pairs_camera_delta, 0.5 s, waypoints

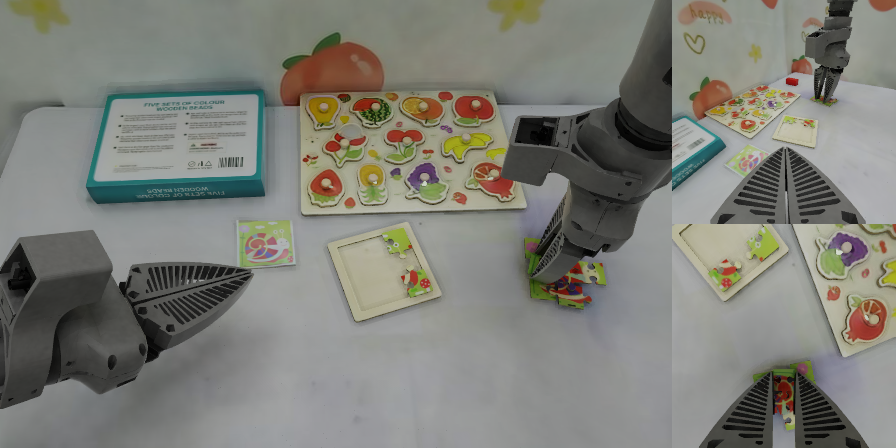R 244 44 652, -2 52 85, 33 -80 50, 27. L -94 56 538, 70 -16 70, 58 70 -43, 0. Camera 584, 3 -54 -84

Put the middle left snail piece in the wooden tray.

R: position x=-1 y=-13 z=-21 rotation rx=+0.0 ry=-0.1 rz=+0.0 grip=-3 | L: position x=+0 y=+0 z=+0 rotation rx=+0.0 ry=-0.1 rz=+0.0
